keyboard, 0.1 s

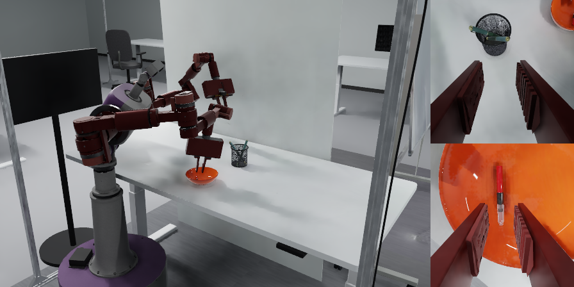R -72 757 1718, -19 98 -2, 97 19 15, 19. L 44 556 2059, 24 85 -47, -89 -1 -46, 25. Camera 827, 0 34 94, 100 0 0

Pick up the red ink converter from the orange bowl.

R> d1 r1 w1 x2 L> x1
